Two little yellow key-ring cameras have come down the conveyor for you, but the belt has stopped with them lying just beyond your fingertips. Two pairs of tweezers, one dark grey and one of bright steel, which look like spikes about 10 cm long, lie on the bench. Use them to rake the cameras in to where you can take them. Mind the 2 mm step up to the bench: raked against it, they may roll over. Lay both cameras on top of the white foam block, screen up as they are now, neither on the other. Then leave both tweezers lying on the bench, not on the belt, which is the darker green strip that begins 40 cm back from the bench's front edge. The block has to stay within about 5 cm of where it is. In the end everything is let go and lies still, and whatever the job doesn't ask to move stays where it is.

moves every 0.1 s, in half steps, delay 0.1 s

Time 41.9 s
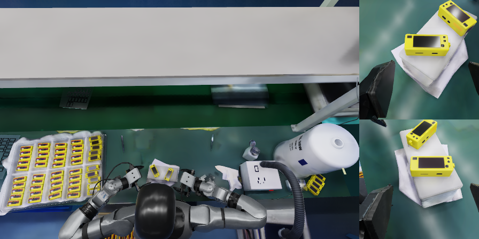C565 R500730274423556531539502592079e569679239 L464731279572558539548499412078e406690224

R511492507 L486496498
R515494512 L486496498
R520500515504506499500 L488498499
R523504525506508497500 L492502499
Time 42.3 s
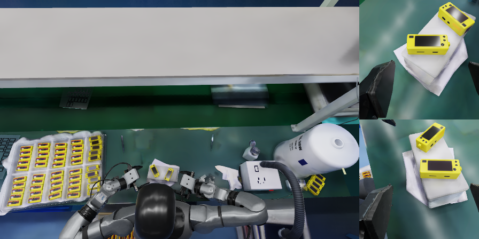C565 R499727271421555528535503593079e567670243 L463729279572557540548500412078e407690222

R528512532507510495500 L494504499
R530518532505510491500 L494504499
R532522532505510489500 L494504499
R534522532505510489500 L496504501e500490502
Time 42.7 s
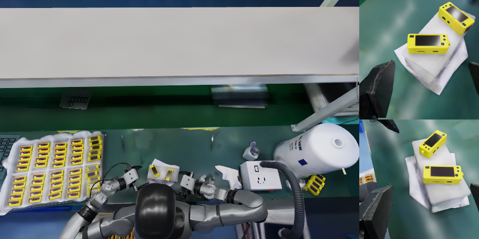C565 R498725271420553528535504593079e565667245 L462729279572557540548501412078e407690221

R532522532505510489500 L496502501e500490504
R533522530505508489500
R532522532505508489500
R532522532506508487500
